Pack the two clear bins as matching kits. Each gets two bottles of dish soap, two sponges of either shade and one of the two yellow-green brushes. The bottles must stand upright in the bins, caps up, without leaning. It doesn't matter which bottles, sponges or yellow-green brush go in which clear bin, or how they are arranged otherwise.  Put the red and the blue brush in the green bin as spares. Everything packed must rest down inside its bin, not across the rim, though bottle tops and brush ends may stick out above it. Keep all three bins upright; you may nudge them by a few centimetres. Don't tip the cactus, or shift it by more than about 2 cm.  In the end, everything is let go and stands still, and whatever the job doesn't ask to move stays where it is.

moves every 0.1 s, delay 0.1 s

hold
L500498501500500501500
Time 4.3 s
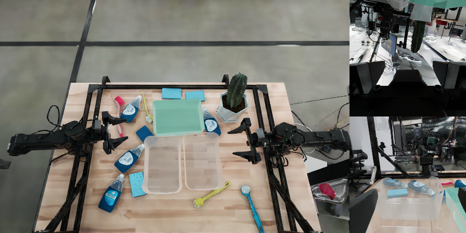C564 R553707323401497489489504599080 L450710340598498519482514597080

L501495502500499503500
L502493504500499505500
L503492504500499506500
L504491506500498507500
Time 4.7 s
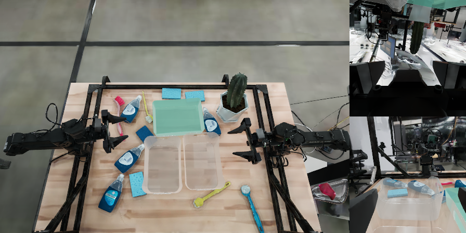C564 R553707323401497489489504599080 L450708341598502520480513597080

L506490506500499509500
L508489509500498510500
L511487510499498511500
L515488510498498512500
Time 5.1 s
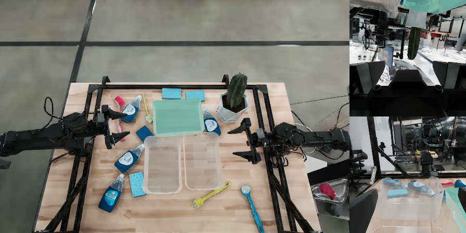C564 R553707323401497489489504599080 L452704343597513521477511597080

L518489514497498512500
L521491516497498513500
L523493519496497514500
L526496522496497514500
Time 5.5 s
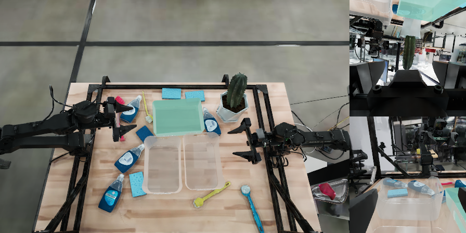C564 R553707323401497489489504599080 L460699349592533524472510595080

L529499525495498514500
L531503528494498513500
L531507532493497513500
L531513535492497513500
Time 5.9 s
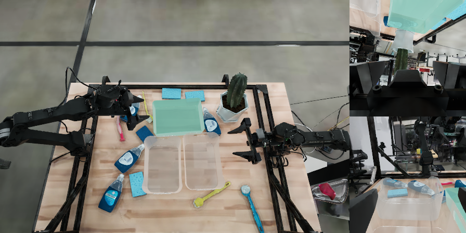C564 R553707323401497489489504599080 L472700360582552523466511593080

L531517537491497513500
L529522538491497513500
L527526540490496512500
L524531541490496511500
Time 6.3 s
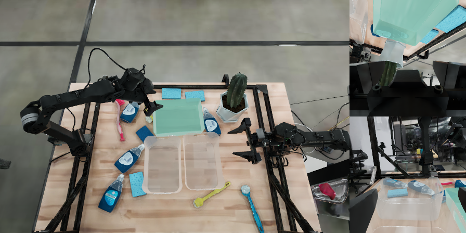C564 R553707323401497489489504599080 L483708374570569519459516590080

L521534541490497510500
L516537540489497509500
L513539538490497508500
L510540535490496508500
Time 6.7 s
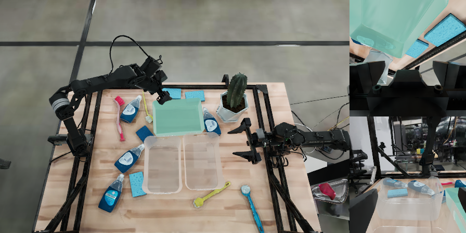C564 R553707323401497489489504599080 L491722390559580511453523585080

L506539532491496507500
L504537528491497506500
L502535525492497505500
L500532522493498504500
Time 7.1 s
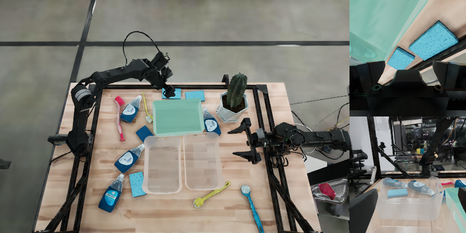C564 R553707323401497489489504599080 L493737403551586503446529579080

L499528517494498504500
L498523514494498503500
L498516510496499502500
L499510505
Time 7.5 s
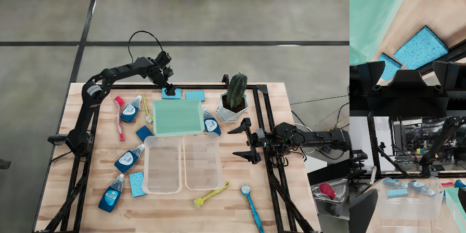C564 R553707323401497489489504599080 L493748409547588497443533575080

L499504502
hold
hold
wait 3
L501500500500499500460
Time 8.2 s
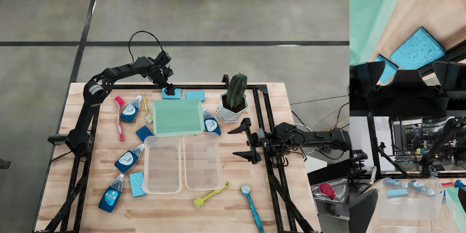C564 R553707323401497489489504599080 L492749410546589496442533575080

L500502500500499500460
L500503501500500500460
L501504501500500500460
L501504502500500500464
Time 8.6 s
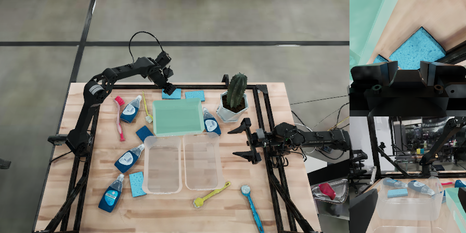C564 R553707323401497489489504599080 L492750410546588496442533574036

L501504502500500500480
L501505501
L501505502
L502509503
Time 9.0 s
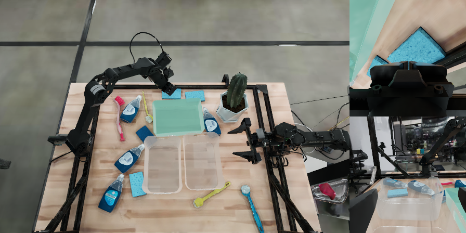C564 R553707323401497489489504599080 L493752410546588496442533574000

L503512504
L503510504
L502509503
L502508502
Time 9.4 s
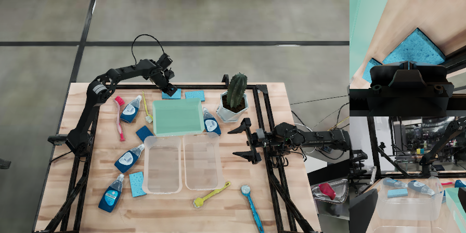C564 R553707323401497489489504599080 L494756411546589496442534574000

L496506499
L490503496
L486502494
L486502493
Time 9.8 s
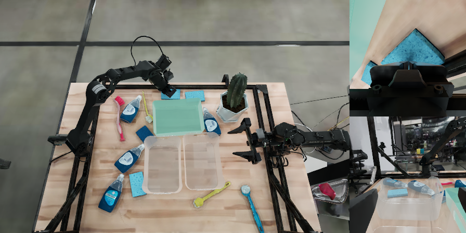C564 R553707323401497489489504599080 L492757411547588496443534575000

L486503493
L490502495
L490502495
L488502495
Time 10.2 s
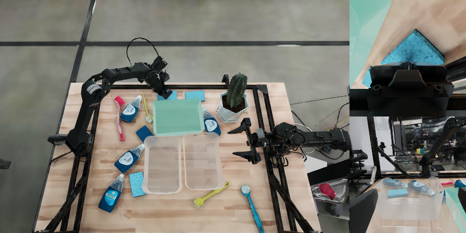C564 R553707323401497489489504599080 L487757409547588496443534575000

L485502493
L488501494
L488502494
L487502494
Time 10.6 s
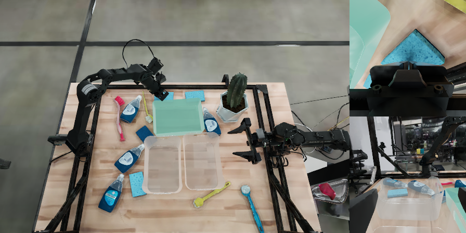C564 R553707323401497489489504599080 L483757406547588496443534575000

L486502494
L488502495
L489502495
L490502495
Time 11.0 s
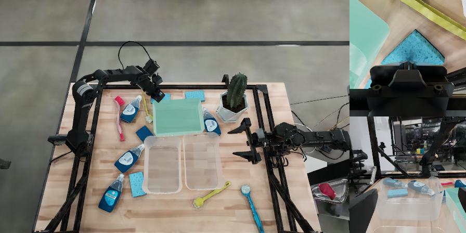C564 R553707323401497489489504599080 L478758404547588496443534575000

L491502495
L493501496
L496495498
L498489499
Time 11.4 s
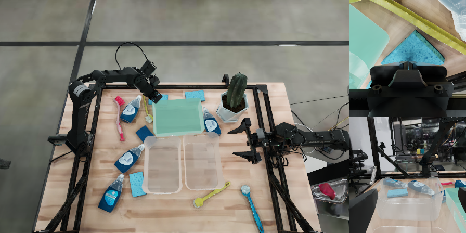C564 R553707323401497489489504599080 L475757402547588496443534575000

L499491500
L500490501500500500540
L499488500500500500540
L499484501501499500540
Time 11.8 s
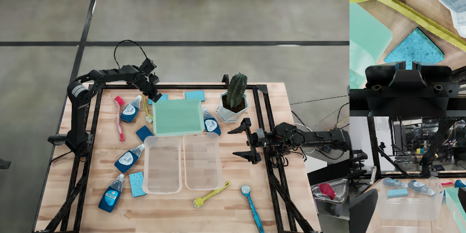C564 R553707323401497489489504599080 L475754402547588496443534574019

L500491500501500500531
L500497500500500500518
L500499500500500500507
hold
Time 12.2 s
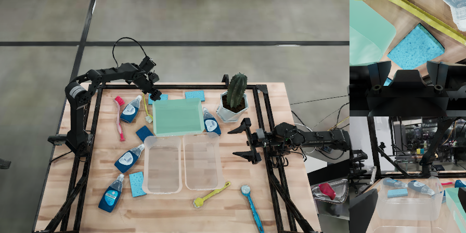C564 R553707323401497489489504599080 L475750402547588497443533575059

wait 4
L497498501502504500500
L494496502504508500500
L492493502507512500500
L490492502509515499500
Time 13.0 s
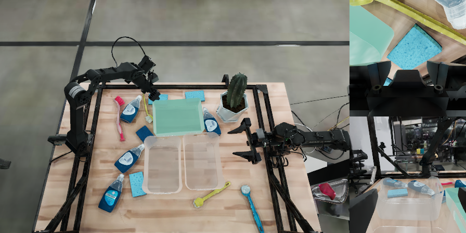C564 R553707323401497489489504599080 L474750403546588496446532578060

L488490502510517499500
L487490501510519500500
L486490501510520500500
L486490501511520500500
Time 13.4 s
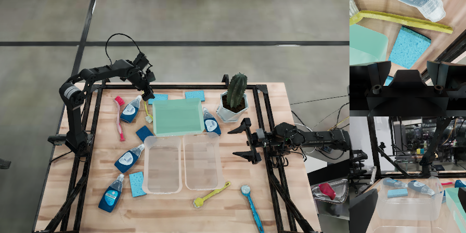C564 R553707323401497489489504599080 L469745404547588496470520593060

L487490501511520500500
L487491501510519500500
L489491500509516499500
L491492500507514499500
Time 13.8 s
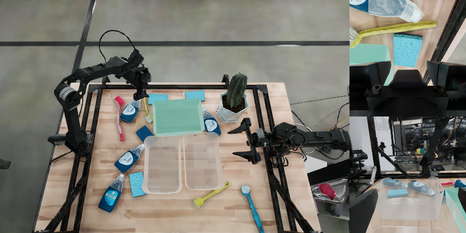C564 R553707323401497489489504599080 L464741404547588496496506600060

L492496500505510500500
L496497500504506500500
L499499500
L500500500
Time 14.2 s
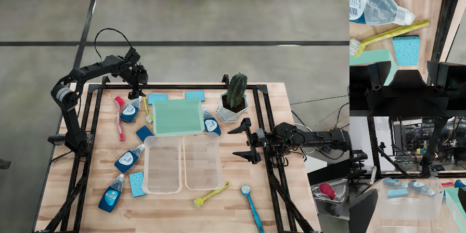C564 R553707323401497489489504599080 L462739404547588496509500600060

hold
hold
hold
L502505500500500500520
L505511500500501500520
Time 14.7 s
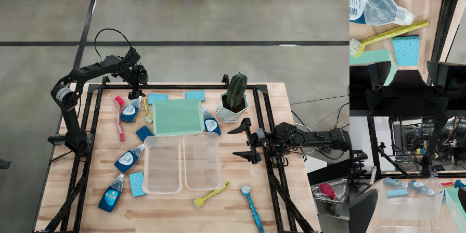C564 R553707323401497489489504599080 L462740404547588496509499600063

L506514501500501500513
L506515501
L506514500
L505510500
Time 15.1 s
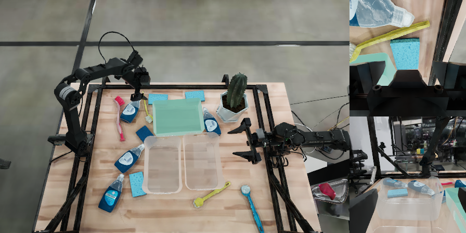C564 R553707323401497489489504599080 L464745404547588496510499600079

L504510500
L504510501
L504511499
L504510499
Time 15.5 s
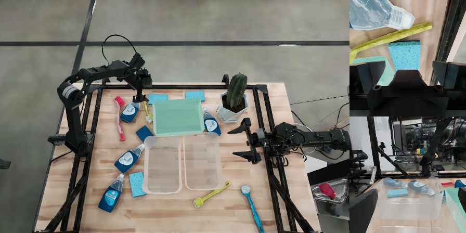C564 R553707323401497489489504599080 L465748404547588496510499600079

L503509500
L503508500
L503507500
L503506500
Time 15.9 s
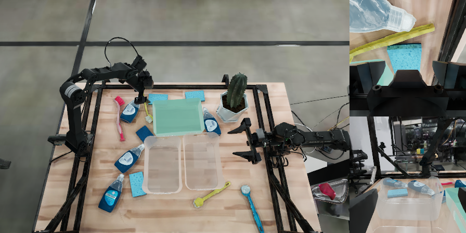C564 R553707323401497489489504599080 L467752404547588496510499600079

L502504500
L501504500
L501505499
L502505500
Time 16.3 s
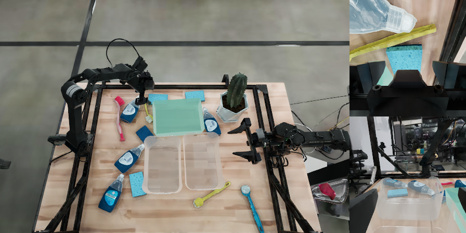C564 R553707323401497489489504599080 L468754404547588496510499600079

L502505499
L502505500
L501505500
L502505500
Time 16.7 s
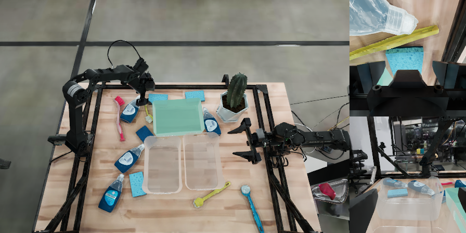C564 R553707323401497489489504599080 L468756404547588496510499600079

L502505499
L502505499
L501505499
L501504499
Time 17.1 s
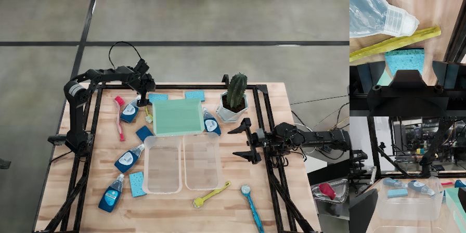C564 R553707323401497489489504599080 L469757404547588496510499600079

L500503500500500500460
L500501500499499499460
L500501500499499500460
L500501500500500500460
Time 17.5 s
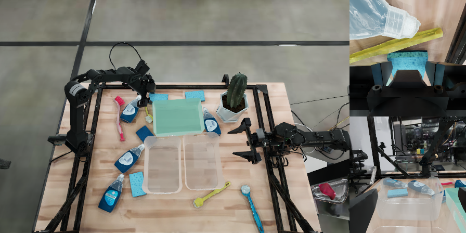C564 R553707323401497489489504599080 L469758404547588496509500600053

L500500501500500500460
L500500499500500500460
hold
hold
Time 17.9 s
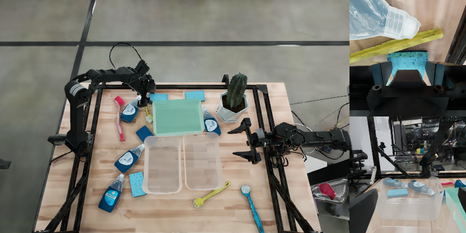C564 R553707323401497489489504599080 L469759404547588496509500600053

hold
L501495501
L503482503
L505463506
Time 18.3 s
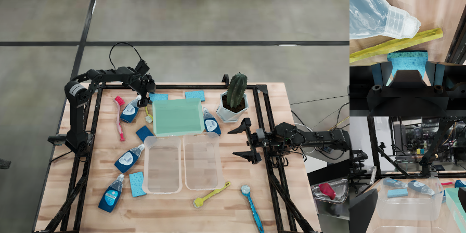C564 R553707323401497489489504599080 L469758404547588496509500600053

L504447505
L502438502
L498436498
L496440495
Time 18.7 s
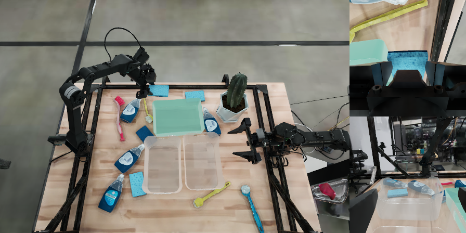C564 R553707323401497489489504599080 L471737405547588496509500600053

L494451493
L496469494
L498488497
L500498500
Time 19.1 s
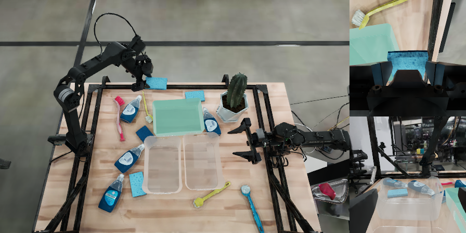C564 R553707323401497489489504599080 L469720404547588496509500600053

hold
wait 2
L503499496501502500490
L511502483501508501490
L522505466502516503490
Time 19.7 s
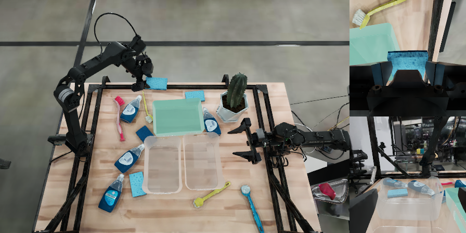C564 R553707323401497489489504599080 L469720403547588496509500600053

L531506448503524504490
L534508433504530506490
L533509421505535506490
L528510412506539506490
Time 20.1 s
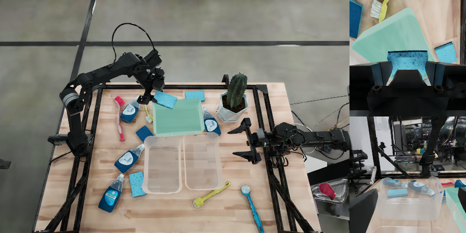C564 R553707323401497489489504599080 L482722380538591484544497590053

L521511407506541506490
L512510405506541506490
L503509408506540505490
L495509414505538504490
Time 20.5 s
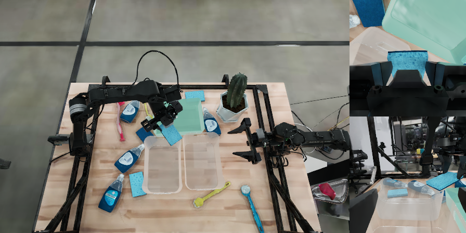C564 R553707323401497489489504599080 L490726343519595475586497551053

L489508425505535504490
L487506439504529503490
L488504456504521502490
L492502474502513501490
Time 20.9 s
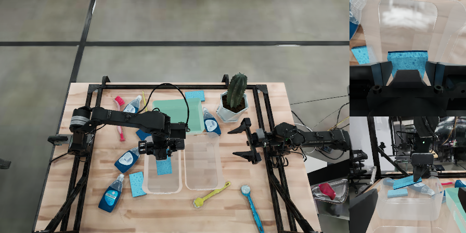C564 R553707323401497489489504599080 L486729315503597476600499508053

L497502491501505501490
hold
hold
hold
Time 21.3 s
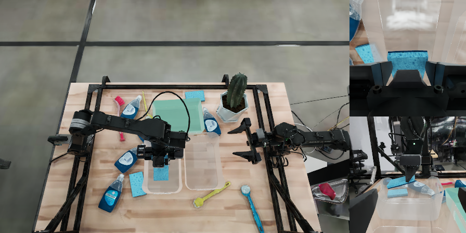C564 R553707323401497489489504599080 L484729311500597477600500501053

hold
L501507497
L505524492
L507545486
L505556484
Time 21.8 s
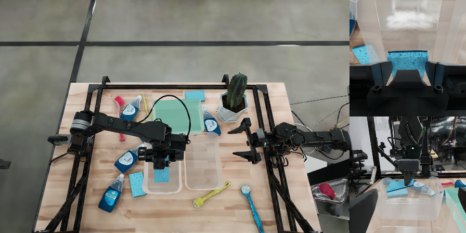C564 R553707323401497489489504599080 L485735309500597477600500500053

L501553486
L500535491
L500515496
L501503499
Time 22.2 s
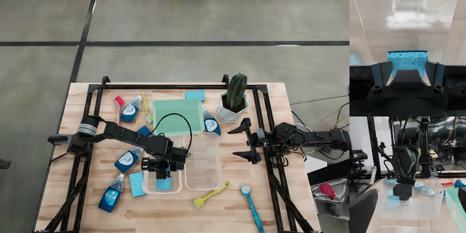C564 R553707323401497489489504599080 L486753304500597477600500500053

hold
hold
hold
L499501501500500500520
L499501501500500500520
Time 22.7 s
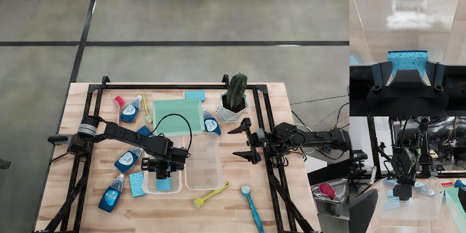C564 R553707323401497489489504599080 L486753304500597477600500500053

L500501500500500500518
hold
hold
hold
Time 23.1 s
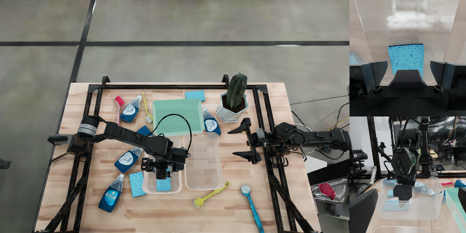C564 R553707323401497489489504599080 L486753304500597477600500500072

hold
L499492510500498500500
L496473536500491500500
L488449565499483500500
L476435581499478499500
L463434579499478499500
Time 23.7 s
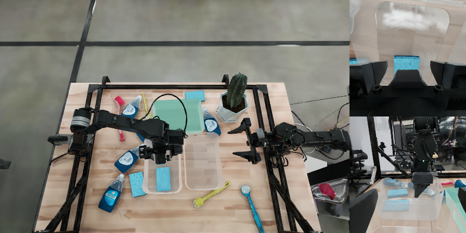C564 R553707323401497489489504599080 L483740321504597477599500517072

L459445564499480500500
L469465539500487500500
L486485514500495500500
L497496502
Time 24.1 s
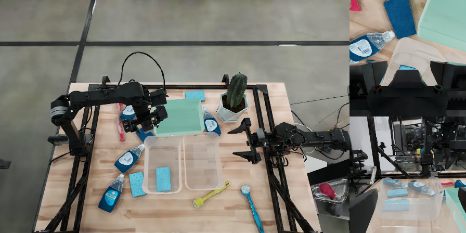C564 R553707323401497489489504599080 L470721343510597478592500539072

hold
hold
hold
L499506503500499500500
L496522511500496500500
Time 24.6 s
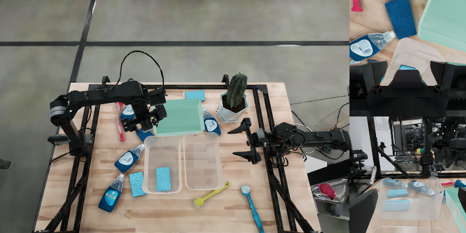C564 R553707323401497489489504599080 L470720343510597478592500539072

L489540521500493500500
L482551525500491500500
L476553523500490500500
L475545518500491500500
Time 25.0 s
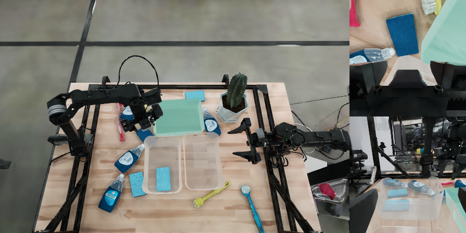C564 R553707323401497489489504599080 L464737351511597479588500548072

L482529511500494500500
L493512504
L499502501
hold
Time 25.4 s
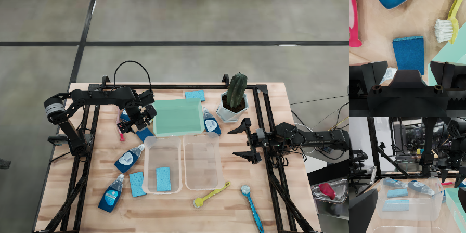C564 R553707323401497489489504599080 L458747354513597479584500554072

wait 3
L501505500500500500508
L502510500500500500508
L502511500500500500505
L502510500
